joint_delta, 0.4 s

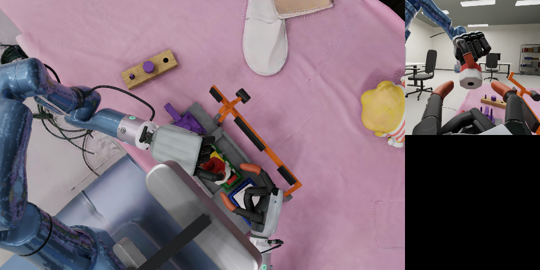R joints 39 -108 -1 -70 -89 75 77, 326 7 209, -22 96 19, 98 21 3, 61, tips 29 91 128, 23 143 141, 4 69 73, -14 77 68, -33 79 67. L joints -38 -94 0 -68 120 92 18, 312 55 224, 42 -64 -65, 11 -67 73, 43, tips -17 90 123, -3 128 151, 7 71 81, 25 77 72, 45 80 77. Camera 223 -9 1374, 10 11 -99, 74 -67 0

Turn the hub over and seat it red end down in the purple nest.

R500500500500500500500497t500500500i500500500r500500500 L503480493520497514491457t500500500i500500500l500500500
